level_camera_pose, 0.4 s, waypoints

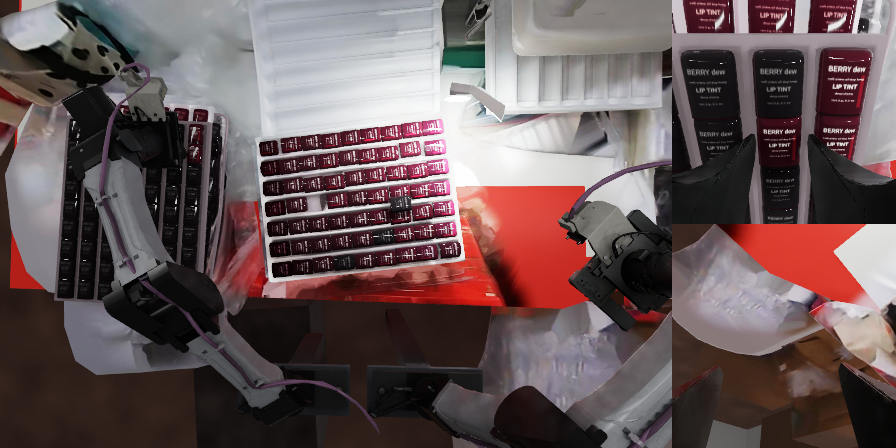R 393 658 -68, -1 100 -2, 69 2 73, 87. L -382 815 179, 3 92 40, 100 -1 -5, 38. Camera 939, -6 100 4, 100 6 0
R598664233499600498569502573087 L405704295503592540600499495038

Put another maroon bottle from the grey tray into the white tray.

R598664233498600498568502573087 L404704295503592539600499495025
